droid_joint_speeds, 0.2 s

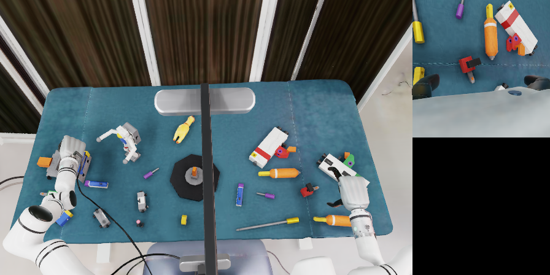R joints 6 -70 4 -83 -83 82 -1, 345 -441 160, 46 42 -78, 88 -7 48, 106, tips -15 67 144, -23 161 147, -24 69 86, -40 74 74, -55 78 62. L joints -48 -77 -4 -55 41 32 52, 541 483 97, 9 44 -89, 98 -20 -1, 95, tips -10 70 141, 1 154 150, 10 72 83, 28 75 80, 45 79 71. Camera -43 0 1238, 49 -2 -87, -6 -100 -1

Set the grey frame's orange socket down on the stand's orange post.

[0.00, 0.00, 0.00, 0.00, 0.00, 0.00, 0.00, 0.01, 0.000, 0.000, 0.000, 0.000, 0.000, 0.000, 0.000, 0.000, 0.000, 0.000, 0.000, 0.000, 0.000, 0.000, 0.000, 0.08, -0.26, -0.02, 0.42, 0.29, -0.09, -0.32, 0.03, 0.000, 0.000, 0.000, 0.000, 0.000, 0.000, 0.000, 0.000, 0.000, 0.000, 0.000, 0.000, 0.000, 0.000, 0.000]
